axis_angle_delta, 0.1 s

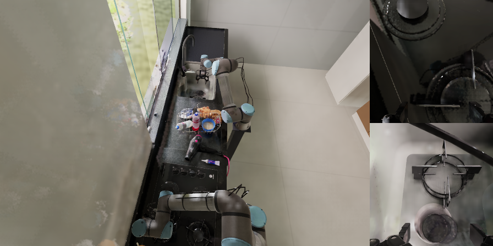R 413 -992 156, 0 37 -93, 100 0 0, 87. L 589 498 317, -9 -20 -97, -90 43 0, 88. Camera 383 614 1640, 8 -57 -82, -99 -14 0

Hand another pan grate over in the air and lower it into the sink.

right position: 0.4 5.4 10.7; rotation: 0.99 -0.12 -0.05 0.3; gripper: 8.8
left position: -0.2 -0.4 -1.8; rotation: 0.00 1.00 0.03 0.3
